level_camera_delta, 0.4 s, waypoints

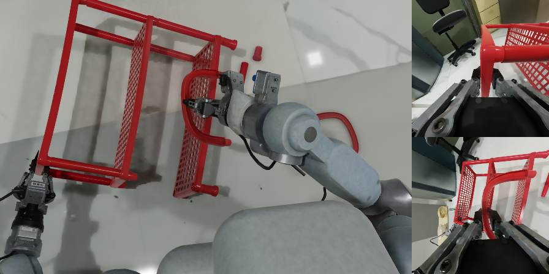R -38 986 331, -63 67 39, 76 64 11, 15. L -398 1127 242, 0 27 96, 92 37 -11, 18. Camera 1432, 0 97 25, 100 0 0

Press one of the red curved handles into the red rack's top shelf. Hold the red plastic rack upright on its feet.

R439352479516475527485 L588383499510514544482
